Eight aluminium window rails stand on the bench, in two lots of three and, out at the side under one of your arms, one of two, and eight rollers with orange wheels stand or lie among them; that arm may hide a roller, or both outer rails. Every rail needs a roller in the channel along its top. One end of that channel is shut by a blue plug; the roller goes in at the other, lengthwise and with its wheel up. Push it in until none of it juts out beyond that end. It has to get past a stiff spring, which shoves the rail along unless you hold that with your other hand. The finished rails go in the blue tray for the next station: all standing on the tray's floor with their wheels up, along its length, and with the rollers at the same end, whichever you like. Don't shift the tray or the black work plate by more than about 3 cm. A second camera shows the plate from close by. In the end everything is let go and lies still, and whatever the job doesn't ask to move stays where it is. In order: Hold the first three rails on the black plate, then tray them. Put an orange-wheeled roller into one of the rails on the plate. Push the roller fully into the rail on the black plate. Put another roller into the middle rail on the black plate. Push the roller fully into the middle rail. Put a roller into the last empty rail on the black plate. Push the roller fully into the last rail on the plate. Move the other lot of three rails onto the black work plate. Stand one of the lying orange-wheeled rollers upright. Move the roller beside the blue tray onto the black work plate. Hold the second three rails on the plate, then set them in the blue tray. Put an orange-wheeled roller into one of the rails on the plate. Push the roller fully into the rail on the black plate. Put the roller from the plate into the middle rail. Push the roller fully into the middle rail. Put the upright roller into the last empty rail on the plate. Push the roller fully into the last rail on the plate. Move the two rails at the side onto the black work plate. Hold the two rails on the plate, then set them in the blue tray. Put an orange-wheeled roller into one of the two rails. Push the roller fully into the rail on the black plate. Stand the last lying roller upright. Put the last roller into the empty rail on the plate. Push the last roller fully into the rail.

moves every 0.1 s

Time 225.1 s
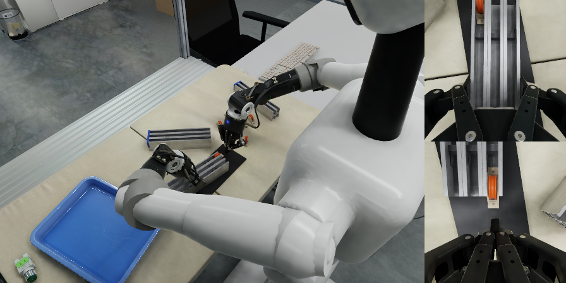C548 R508710425488598487435502576001e580634441 L483709395534590529435500576064e466627326

hold
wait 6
R496501496
R492502493500499500500
R490501491
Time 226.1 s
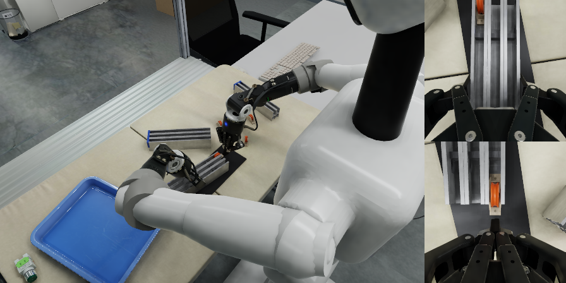C548 R507711424488598487435502576001e579635440 L483709395534590529435500576064e466627326

R491499493
R491498494
R494498496
R494498497
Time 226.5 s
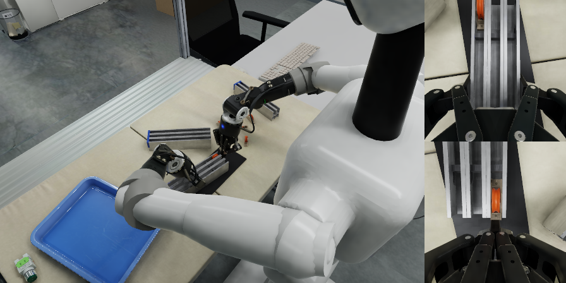C548 R504711421489599487434502575001e576635438 L483709395534590529435500576064e466627326

R493498496
R492498494
R491497493e492495500
R493497495e494494501
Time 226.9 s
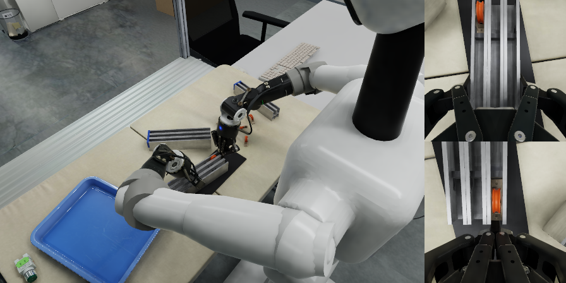C548 R503711420489599488435502576001e574635438 L483709395533590529435500576064e466627326

R495497498
R495497497
R496497497
R496497497
R496497497
R496497497
R496496497
R496497497
R496497497
R496497497
R496497497
R496497497
R496497497
R499496500
R501495502
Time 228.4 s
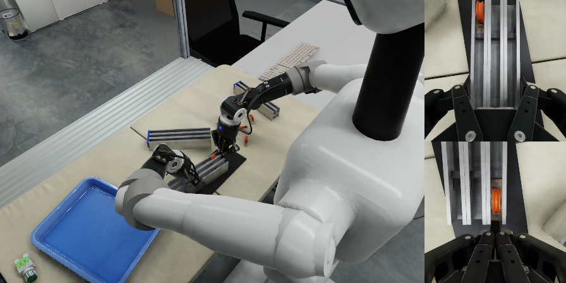C548 R503711420489599488435502576001e574634438 L483708395534590529435500576064e466626326

R502494504
R498495501
R495497498
R493498496 L498501499
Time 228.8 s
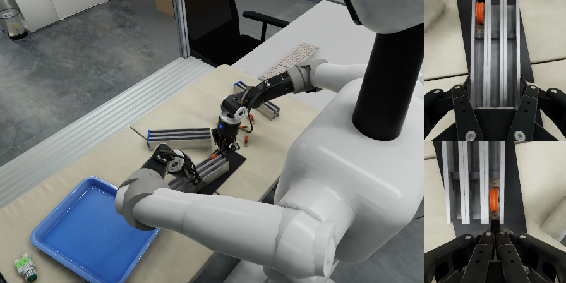C548 R503710420489599488435502576001e574634439 L483708395534590529435500576064e466626326

R493498495
R495497496
R496497496
R496497496
R496497497
R496497497
R496497496
R496497496
R496497497
R496497497
R496497496
R496497496
R496497497
R496497497
R503498502
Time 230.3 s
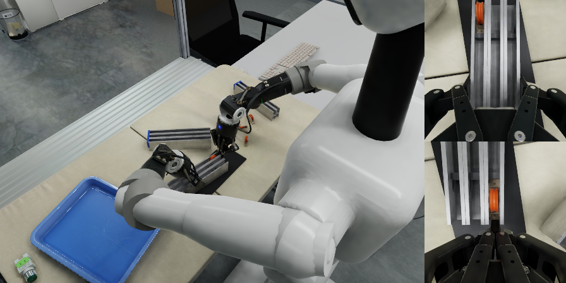C548 R502710420489599488435502576001e573634438 L483709395533590529435500576064e466626326

R509498508
R515494514500493501527
R519491518501488500527
R519492523501485500516
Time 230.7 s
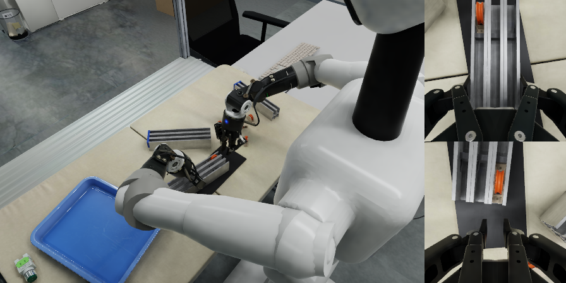C548 R507708423489598486427502569025e578631441 L483708395534589529436500576064e466626326

R519497525501482500500
R521499528501483499500e497465514
R521499527501483499500e485446515
R519495534504482500500
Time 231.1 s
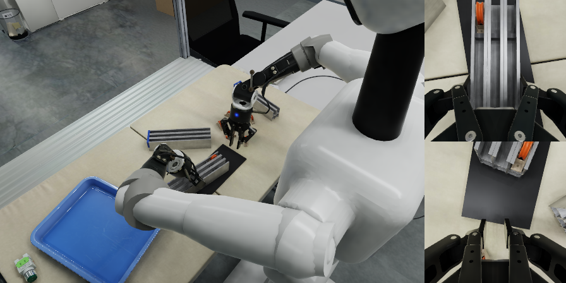C548 R517708432494598481410503543027e576617446 L483708395534590529436500576064e466627326

R517494532503482500500
R510496519502489500500
R507496517503491500500
R511499515501489500500
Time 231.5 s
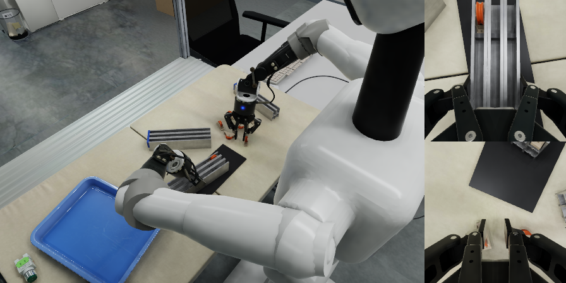C548 R522707439497598482403502525027e572608447 L483709395534590529435500576064e466627326

R511499516501490500500
R506499511501494500500
R506499509501495500500e490488498
R507500509501495500500e488486497
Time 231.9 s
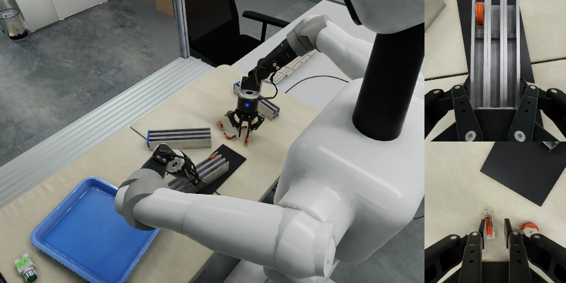C548 R526708442499598482401502515027e571605447 L483709395534590529435500576064e466627326

R505498510501494500500
R504499509501495500500
R504500508501496500500
R504500508501495500500e489492496
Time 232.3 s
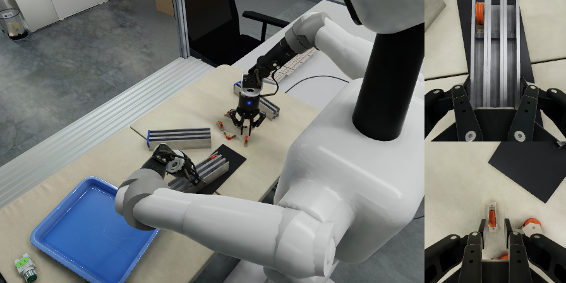C548 R528708445500598481400501507027e569603446 L483709395534590529435500576064e466627326

R504500508501496500500e486490495
R501498506
R500499503
hold
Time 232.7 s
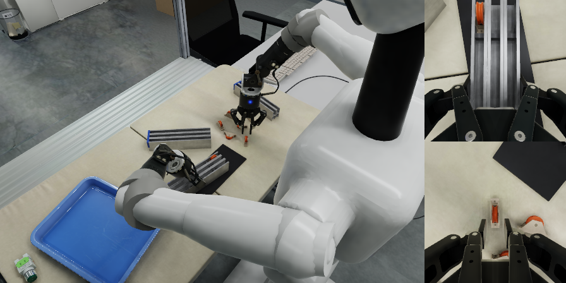C548 R529707446501598482400502504027e566601445 L483709395534590529435500576064e466627326

hold
R500506502500501500500
R501513502500502500500
R502518500
R501519499
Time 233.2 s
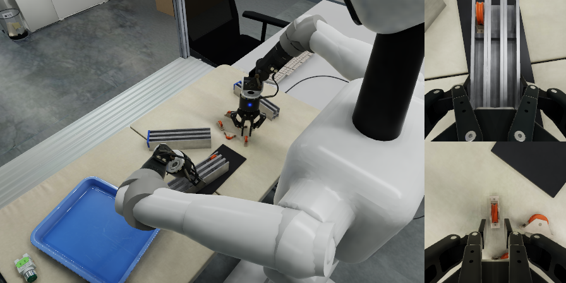C548 R529712447500598483400501506027e565605444 L483709395534590529435500576064e466627326

R501515498e492510495
R501511499e493506495
R501505500
R501502500
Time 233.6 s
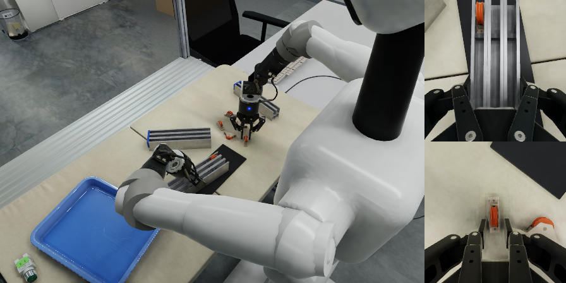C548 R529716447500598482400501506027e563608443 L483709395534590529435500576064e466627326

R501501500500501500478
R501501500500501500478
R501501500500500500489
R502501499500500500493
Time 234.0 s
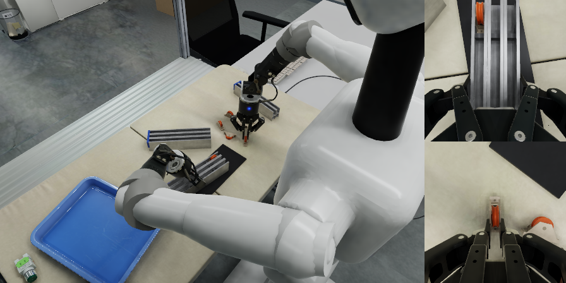C548 R528716447500598483400501506014e563607443 L483709395534590529435500576064e466627326

R502501499500500500493
R502500500500500499493
R501490499500504499490
R500479498500507500490
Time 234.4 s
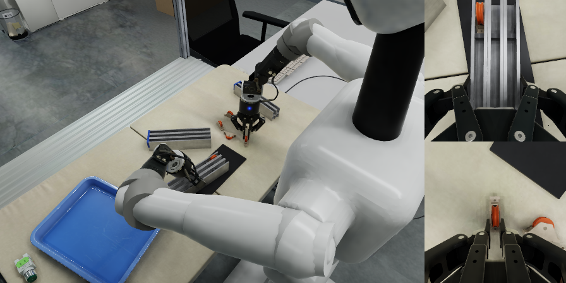C548 R529713446500598483401502510014e564606443 L483709395534590529435500576064e466627326

R495479492500512501490
R491485486500517500490
R490492480499517500490
R489497479500517500490e496493498
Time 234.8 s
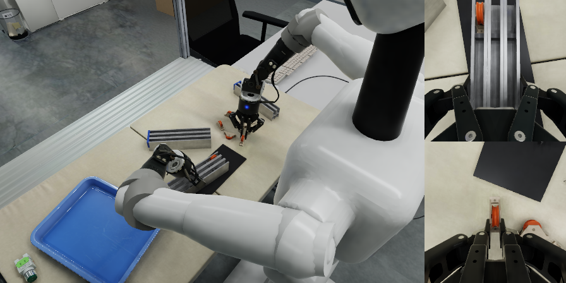C548 R525709440496598483406502534014e566600445 L483709395534590529435500576064e466627326

R489499478500517500490e494494497
R490499478500515500490
R489499477500516500490
R489499478500516500490
